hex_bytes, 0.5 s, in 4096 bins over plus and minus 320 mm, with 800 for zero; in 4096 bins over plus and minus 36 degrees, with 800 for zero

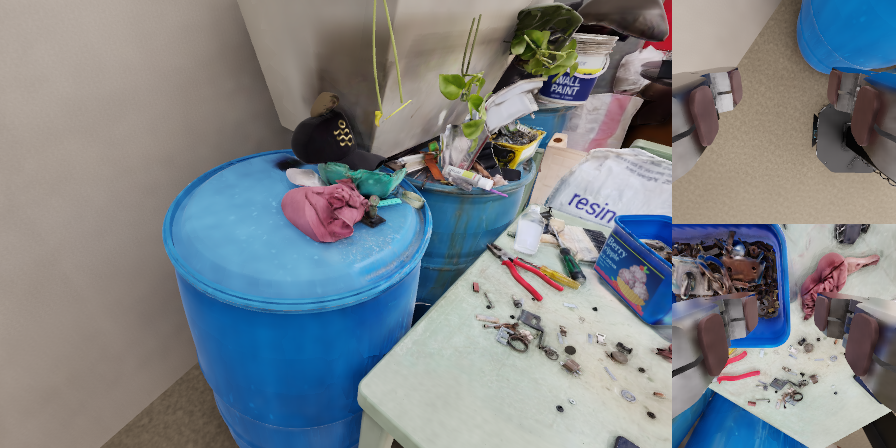R 712 386 433, 0 100 1, -6 1 -100, 71. L -511 307 212, 2 96 30, 100 -2 0, 102. Base. Camera 578, 0 56 83, 100 0 0

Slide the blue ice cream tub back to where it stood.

81E7FC8047FF8007E74C1800800800800800800000800800800
